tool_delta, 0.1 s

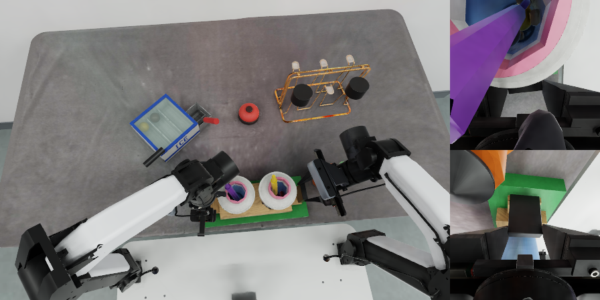R 203 710 145, -61 78 -16, 24 -1 -97, 45. L -55 709 116, 2 100 0, -2 0 -100, 45. Camera 796, -1 94 35, 100 1 0

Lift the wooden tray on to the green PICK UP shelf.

R500500500500500500481 L502499500500501501481
